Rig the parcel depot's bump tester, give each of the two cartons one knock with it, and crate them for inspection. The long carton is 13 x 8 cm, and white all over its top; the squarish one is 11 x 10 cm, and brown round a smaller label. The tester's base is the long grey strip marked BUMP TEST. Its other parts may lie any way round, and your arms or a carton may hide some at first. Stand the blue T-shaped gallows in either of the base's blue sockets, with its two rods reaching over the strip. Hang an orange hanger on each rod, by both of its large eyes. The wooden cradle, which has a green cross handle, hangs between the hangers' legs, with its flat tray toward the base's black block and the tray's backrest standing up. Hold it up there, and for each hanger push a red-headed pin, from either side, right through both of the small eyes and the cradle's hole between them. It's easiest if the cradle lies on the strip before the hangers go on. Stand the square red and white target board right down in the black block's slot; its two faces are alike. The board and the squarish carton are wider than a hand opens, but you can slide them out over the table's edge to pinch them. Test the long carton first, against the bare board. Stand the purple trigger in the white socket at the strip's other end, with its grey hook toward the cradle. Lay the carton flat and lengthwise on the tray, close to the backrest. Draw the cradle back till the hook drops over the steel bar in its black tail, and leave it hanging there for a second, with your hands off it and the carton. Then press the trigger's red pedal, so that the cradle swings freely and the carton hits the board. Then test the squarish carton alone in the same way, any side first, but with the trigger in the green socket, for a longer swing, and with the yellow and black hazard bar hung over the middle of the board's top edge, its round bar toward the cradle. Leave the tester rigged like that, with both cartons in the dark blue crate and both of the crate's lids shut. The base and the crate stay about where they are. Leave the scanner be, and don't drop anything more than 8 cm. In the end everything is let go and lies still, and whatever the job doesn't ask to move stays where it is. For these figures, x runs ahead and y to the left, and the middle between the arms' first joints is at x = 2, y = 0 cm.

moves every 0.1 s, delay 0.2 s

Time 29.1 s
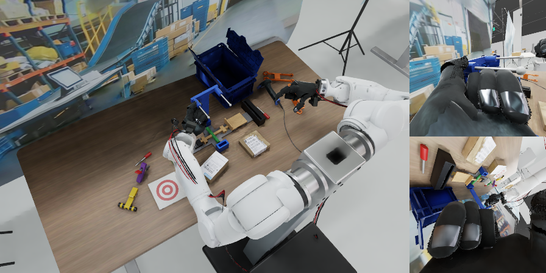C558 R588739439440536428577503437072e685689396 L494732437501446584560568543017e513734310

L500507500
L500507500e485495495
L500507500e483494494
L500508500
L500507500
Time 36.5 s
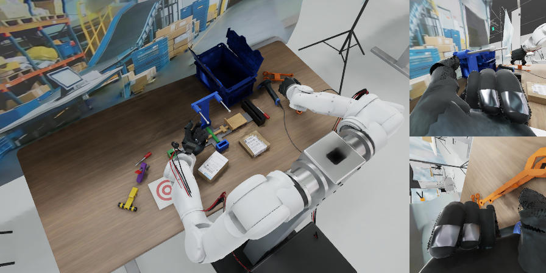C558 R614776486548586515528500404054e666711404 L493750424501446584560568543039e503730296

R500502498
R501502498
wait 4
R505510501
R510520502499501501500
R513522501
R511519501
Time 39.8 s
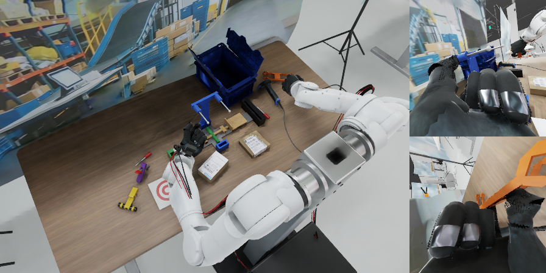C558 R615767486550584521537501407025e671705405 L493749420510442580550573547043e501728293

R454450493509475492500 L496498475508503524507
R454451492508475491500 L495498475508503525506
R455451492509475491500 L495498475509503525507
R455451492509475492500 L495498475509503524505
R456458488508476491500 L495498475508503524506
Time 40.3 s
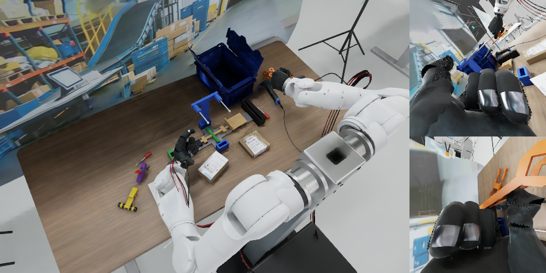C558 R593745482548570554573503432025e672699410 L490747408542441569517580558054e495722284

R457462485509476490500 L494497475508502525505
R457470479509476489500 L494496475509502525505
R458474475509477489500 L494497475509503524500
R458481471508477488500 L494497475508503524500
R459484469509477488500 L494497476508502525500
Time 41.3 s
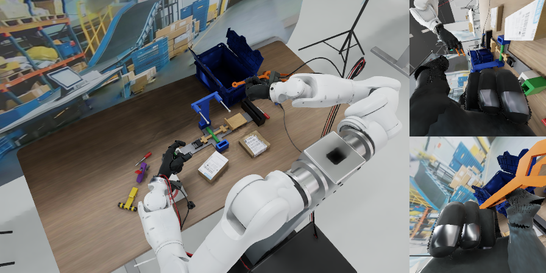C558 R553720459505535594596473505025e661698420 L485743385586481548464545582063e489708268

R470500466512478487500 L494496475508502524500
R474505465512479486500 L494496476508502523500
R475508464512479485500 L494496477508502523500
R478512465513480485500 L495497481507502519500
R480515466513480486500e464470520 L495496485506501514500
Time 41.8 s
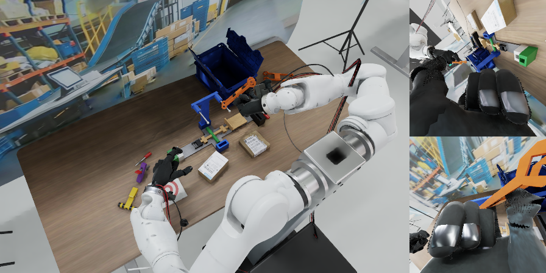C558 R535720439471518594575443534025e648691431 L482741371588518543455508589067e491700260

R481519467514480486500e460466519 L496497490505500509500
R482519471516480486500 L497497494503500505500e511506496
R483526473516481486500 L499499497
R483529475517482487500
R485535477517482487500e441469500
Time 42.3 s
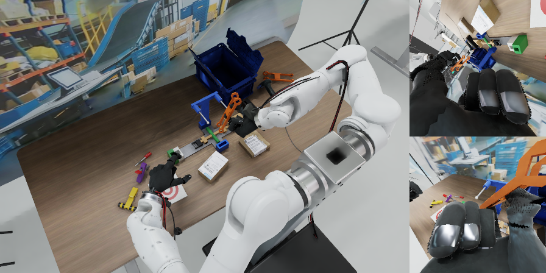C558 R526728423444508582547421539025e631680439 L480740365584532543457492590067e496701256

R486536480519481488500e438470494
R488538485519482489500
R488538486518483490500
R491532490515487492500
R492525492512489493500
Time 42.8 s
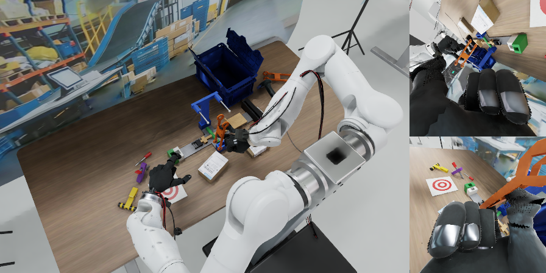C558 R517748410419500558514403520025e600668437 L480740365584532543457492590067e497702256

R492517499508493496500e469490483
R491510505506496498500e477488486 Le496495499
R491503511504497499500 Le496494499
R491500512
R495499510
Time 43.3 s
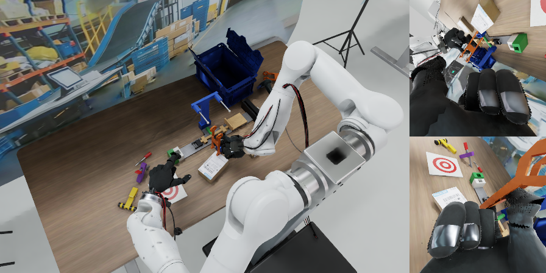C558 R513758407411499546504400506025e583664429 L480740365584532544457491590067e497701256

R498499505e495494496
Re494494496
R499498501
hold
hold
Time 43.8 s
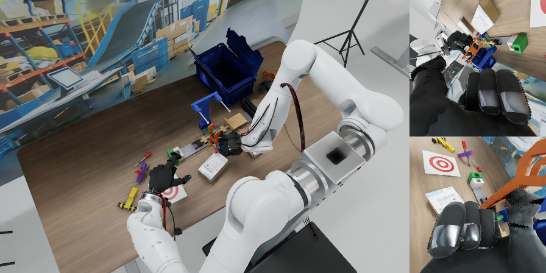C558 R511758410411499545504400505025e582662428 L480740365584532543457492590067e496701256

hold
R498500502
R497500504500501500500
R497499506
R497499506501501501500e489490491
R496499507e486487488
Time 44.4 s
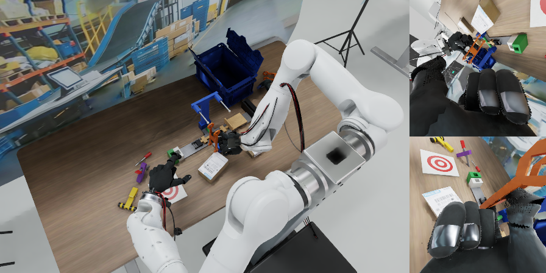C558 R511758411411499545504400505025e581661427 L480740365584532543457492590067e496701256

R495499506
R495499508
R495500506
R496499507e492491492
R496500506e491490491
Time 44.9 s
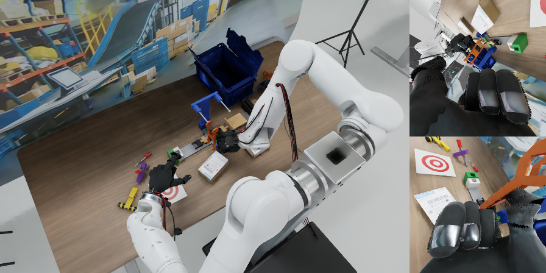C558 R509758414411498546505400504025e578658424 L480740365584532543457492590067e496701256

R495498507
R496499508
R496500507
R496500507
R496499507
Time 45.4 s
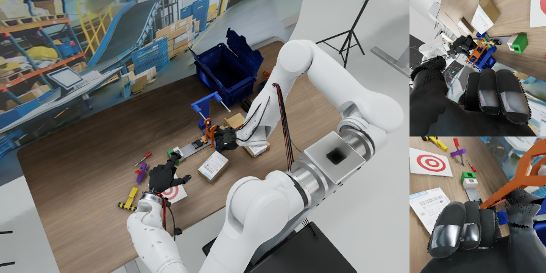C558 R507758417411498546505400504025e576655422 L480740365584532543457492590067e496701256

R496499507e496495496
R496499507e496496495
R495499506
R495500507
R496500507
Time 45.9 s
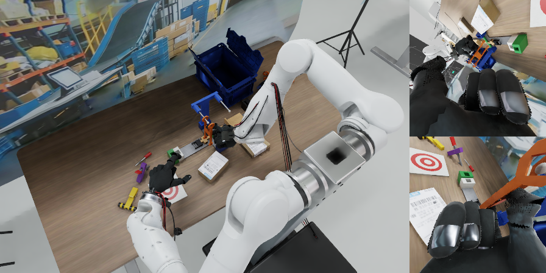C558 R505758420411498546504400504025e575654421 L480740365584532543457492590067e496701256

R496500507
R496499506
R496499507
R496500506
R496500507
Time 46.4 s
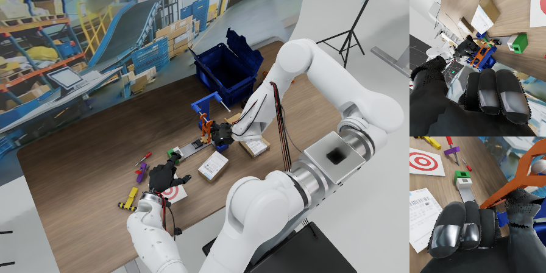C558 R503758423411498546505400504025e575654421 L480740365584532543457492590067e496701256

R496500506
R496500506
R496500506
R497500504
hold
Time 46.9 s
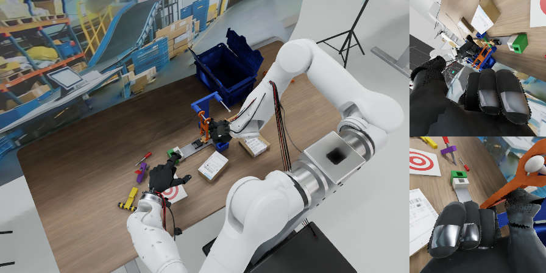C558 R501758427411498546505400504025e575654421 L480740365584532543457492590067e496701256

hold
hold
R500503499
R500506500
R500505500
hold
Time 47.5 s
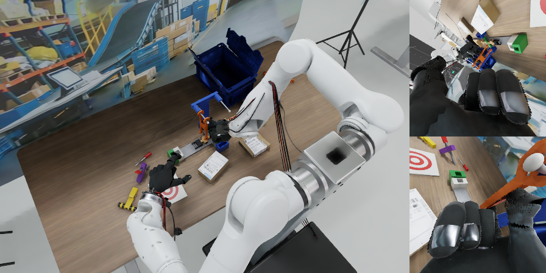C558 R500758427411498546505400504025e575654421 L480740365584532543457492590067e496701256

R500500499500500500532
R500500499500500500532
R500500499500500500515
hold
hold
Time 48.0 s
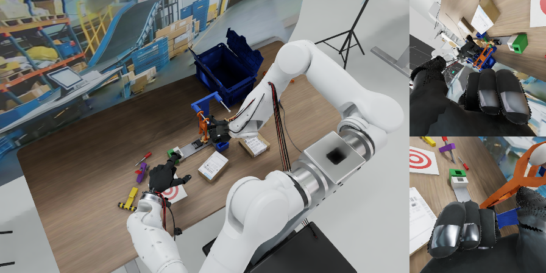C558 R500759428411498546505400504049e575655421 L480740365584532543457492590067e496701256

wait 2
R503500499
R505500497
R516500492
R526500488
R530501486
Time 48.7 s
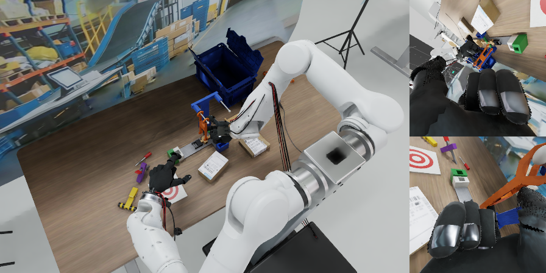C558 R501759427411498546505400504050e575655421 L480740365584532543457492590067e496701256

R531501486
R519500492
R507501498
R500499502
R500499502
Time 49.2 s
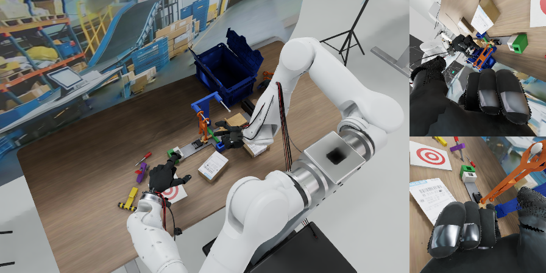C558 R514760420411498546504400504050e578655424 L480740365584532543457492590067e496701256

R500499502
R500499502
R500499502
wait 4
R503500503498502502500
R506500506497504504500
R515502511494509509500
R520502516491512513500
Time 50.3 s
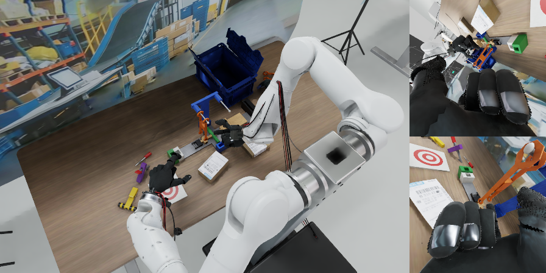C558 R514759422412496548507400505050e581656426 L480740365584532543457492590067e496701256

R527504520489515514500e538527523
R528503522488517516500e541529520
R529504523488518517500
R529504523488518518500
R529504523488517518500
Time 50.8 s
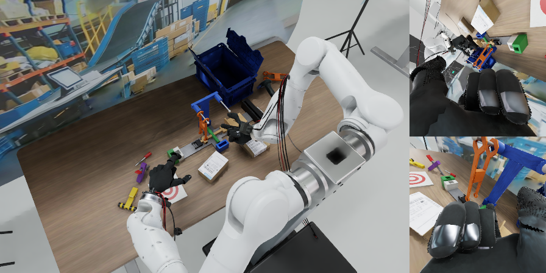C558 R524758432427485567532406514050e596666436 L480740365584532543457492590067e496701256

R528504524488518517500
R528503525488518517500
R527502524488517518500
R528502525489518518500
R528502525489518517500
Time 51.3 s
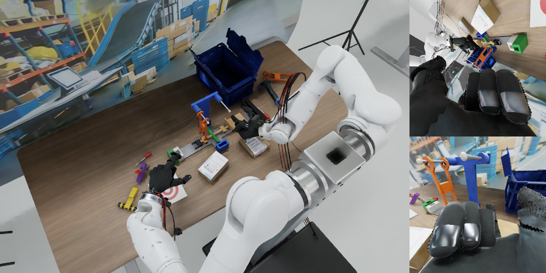C558 R540759446462484591569429516050e621680439 L480740365584532543457492590067e496701256

R528502525489517517500
R527501526489517518500
R527501526489518518500
R527500526489518518500
R527500525489517518500
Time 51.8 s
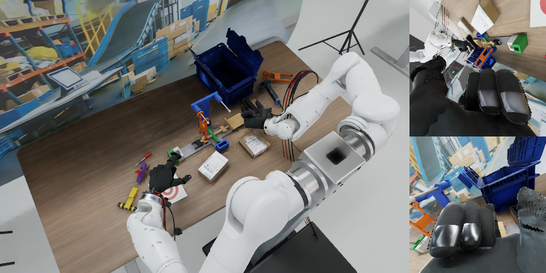C558 R554759459497497600591458502050e636686437 L480740365584532543457492590067e496701256

R527501526489517517500
R526501526489518517500
R526500527490518518500
R525500527490517518500e519503492
R526500527490517517500e519502492
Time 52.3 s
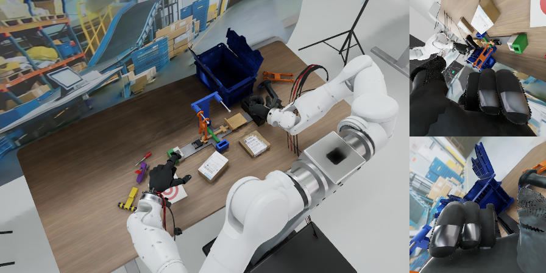C558 R568760473526522594596488477050e645687434 L480740365584532543457492590067e496701256

R526500527490518518505
R525500527490517518505
R525500527490517518505
R525499528490517518500
R524499528490517518500
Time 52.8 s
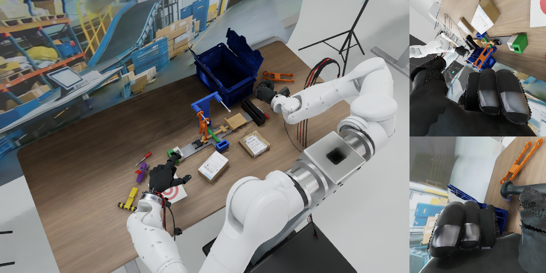C558 R582761487541552575584510447055e653687431 L480740365584532543457492590067e496701256

R526499529490518517500
R525499529490517517505
R525498529491517518505e511500493
R526498529491518518505e510501494
R527500529490518517500
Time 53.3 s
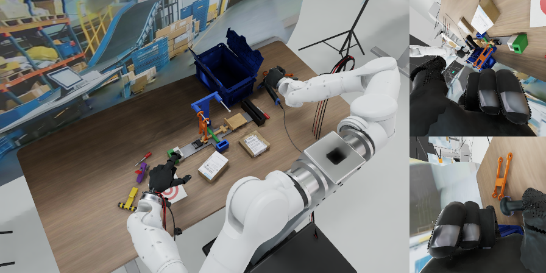C558 R595762500539579548557520420059e658684429 L480740365584532543457492590067e496701256

R527499530490517517500
R527499530490517517500
R527499530491518517505
R525500530491518517505
R519504527491516515500
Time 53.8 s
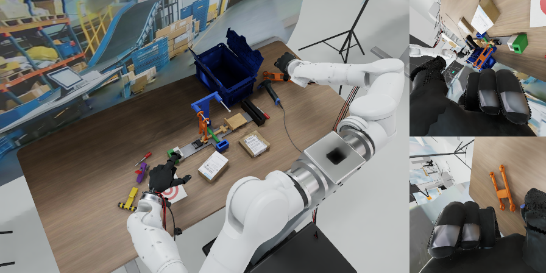C558 R608762514521596519522514403064e660684427 L480740365584532543457492590067e496701256

R514506525492514514500
R505509520494510511500
R499510517496508507500
R486515510498504504500
R478517507
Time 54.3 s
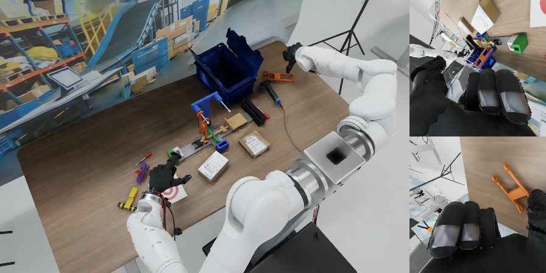C558 R615765526500600503496503400067e656687429 L480740365584532543457492590067e496701256

R478520504
R484522503
R493520501
R499517500
R502510500
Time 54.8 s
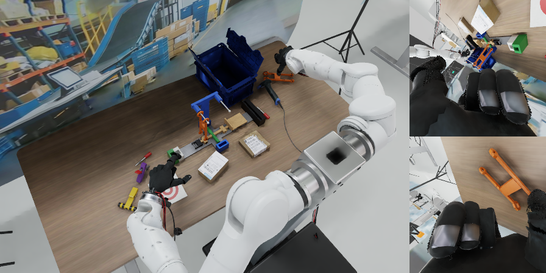C558 R606773530495600501493501400067e644693432 L480740365584532543457492590067e496701256

R501505499
R499502499
R499502498
R499502499
R500501499
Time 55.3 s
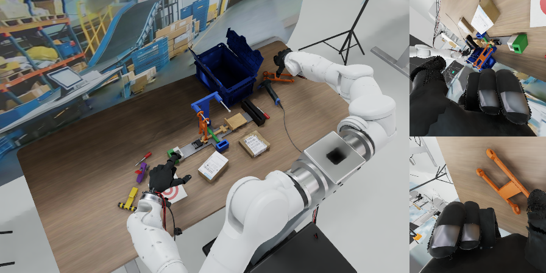C558 R606777530496600501493501400067e641695432 L480740365584532543457492590067e496701256

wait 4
R500512500499500500493
R499525499499499499493
R500527498
R501522499
R502515500
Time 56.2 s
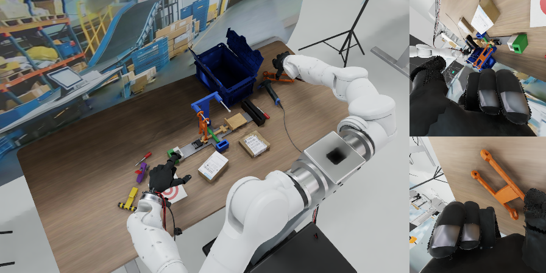C558 R605783529496600500494500400062e637698432 L480740365584532543457492590067e496701256

R501512499
R501506500500500500472
R500502500499500500472
R500500500500500501493
R500500500500500501493
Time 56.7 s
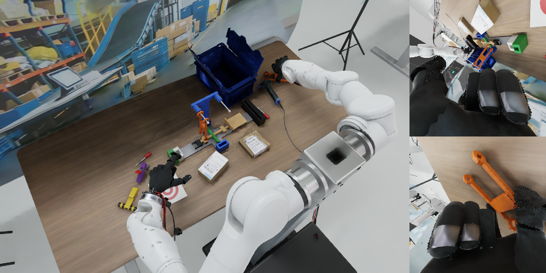C558 R605790529497600500494500400045e631702431 L480740365584532543457492590067e496701256

R500501500500500500493
R500487500
R499473500
R498464502
R496464501
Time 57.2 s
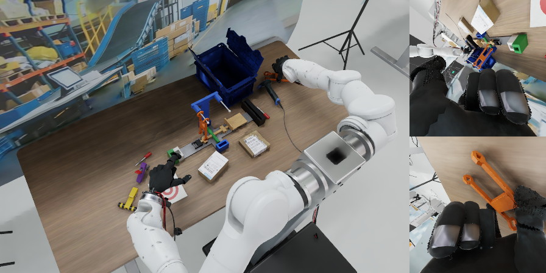C558 R606787529497600499493499400045e634700431 L480740365584532543457492590067e496701256

R497478501
R497492501
hold
hold
hold
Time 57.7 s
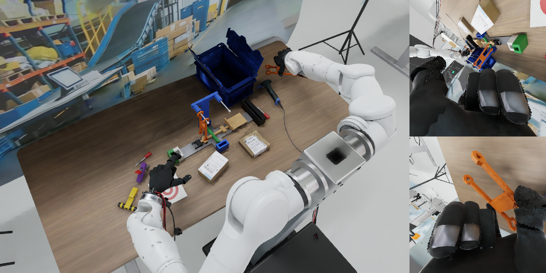C558 R605776529497600500494500400045e643694432 L480740365584532543457492590067e496701256

hold
R499493498499499501490
R498487495499497503490
R496471488498492506490
R493460481497488509490
R491455474497484512490
R488457467496481514490
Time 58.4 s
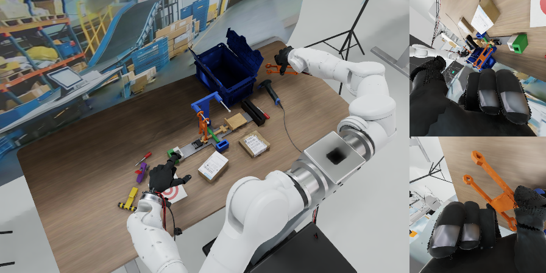C558 R605769525491600496502496400045e650690430 L480740365584532543457492590067e496701256

R489468464495479515490
R489479463494479516490
R490490461494480515490
R490495461494480515490
R485499457493482517490
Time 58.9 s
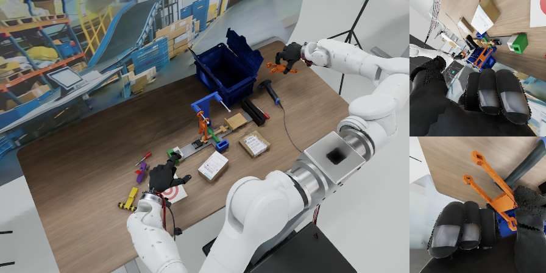C558 R599753509471594481536493407045e667680423 L480740365584532543457492590067e496701256

R482501455492485517490
R477504453491490516490
R471504452490494516490
R465505448489498515490
R462505447488501515490
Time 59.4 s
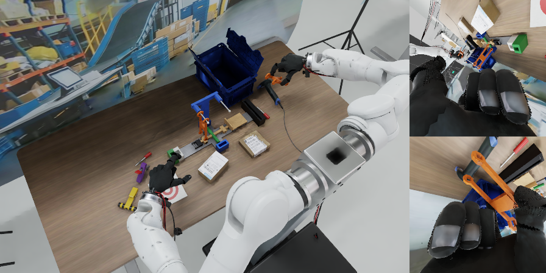C558 R587750485450575458564500423045e671679420 L480740365584532543457492590067e496701256

R460505445487502515490e502514494
R459505445487502515490e499519495
R458504444487502517490
R458506445487502516490
R459510446487502515490
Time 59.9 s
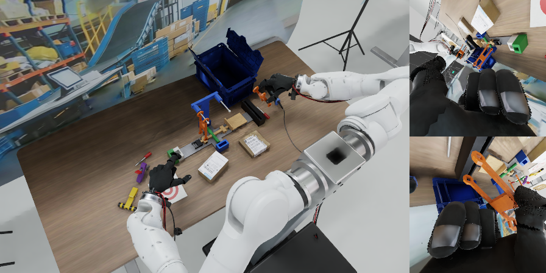C558 R567751459430548447561502421045e671685418 L480740365584532543457492590067e496701256

R459511446487503515490
R463515450488503514490
R466516453489502513490
R474516464491502510490e482539483
R479513472493501508490e484533483
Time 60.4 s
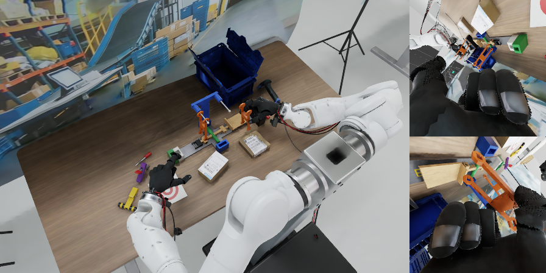C558 R546756433418515445556501417045e663701416 L480740365584532543457492590067e496701256

R485508488496502506490
R487505498497501503490
R490503507
R492500511
R495498509
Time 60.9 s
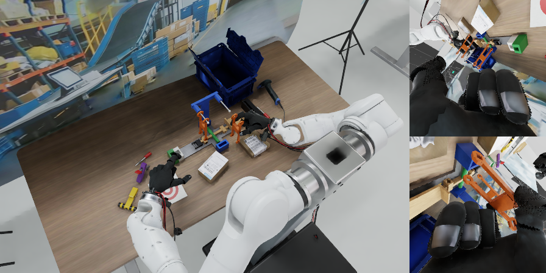C558 R536761423417501445555499417045e656714411 L480740365584532543457492590067e496701256

R498498504
hold
hold
R498500504
R497500506
R497500507
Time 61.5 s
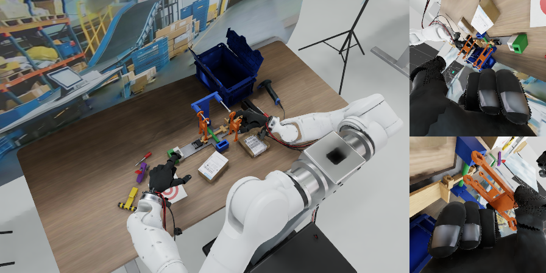C558 R535761426416501445555499416045e654715411 L480740365584532543457492590067e496701256

R496500507
R495500507
R495499507
R496499507
R496499507
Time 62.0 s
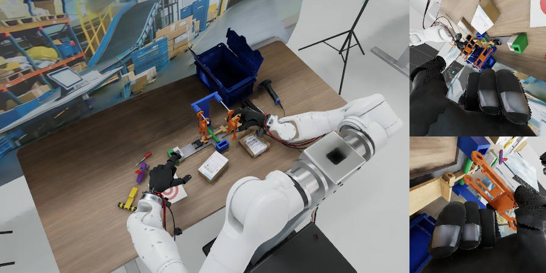C558 R533761429416501445555499416045e652716412 L480740365584532543457492590067e496701256

R496499507
R496499507
R496499507
R495499507
R495499507
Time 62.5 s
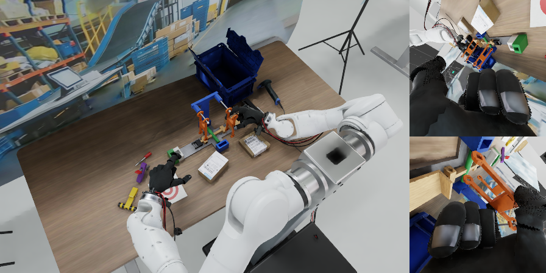C558 R531761432416501445555499416045e650716413 L480740365584532543457492590067e496701256

R496499507
R496499507
R496499507
R496499507
R496499507
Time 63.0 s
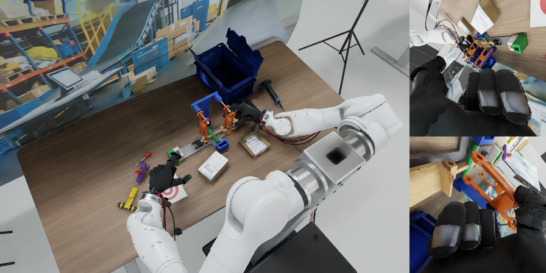C558 R529761435416501445555499416045e648717413 L480740365584532543457492590067e496701256

R495499507
R495499507
R496499507
R496499507
R496499507
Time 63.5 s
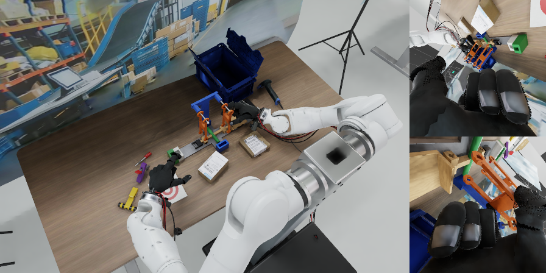C558 R527761438416501445555499416045e646717414 L480740365584532543457492590067e496701256

R496499507
R496499507
R495499507
R495499507
R497499505
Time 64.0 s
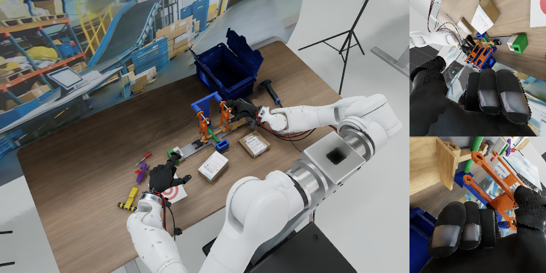C558 R525762441416501445555499416045e643718415 L480740365584532543457492590067e496701256

R499499503
hold
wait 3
R500502500
R500505500
R500504500
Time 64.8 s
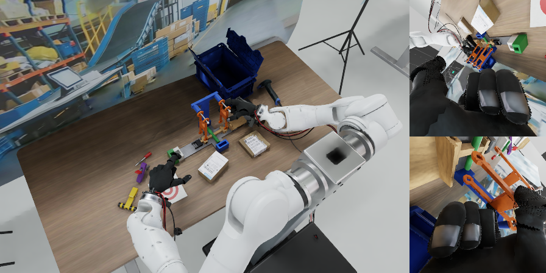C558 R524761442416501445555499416045e642718415 L480740365584532543457492590067e496701256

R501502499
R501501499500500501531
R500501499500500501531
R500502499500500500516
R501502499
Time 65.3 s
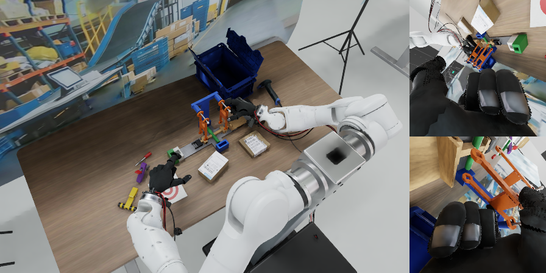C558 R524762443416499445555500416060e641718415 L480740365584532543457492590067e496701256

R501502499
hold
hold
R502499501
R503496502
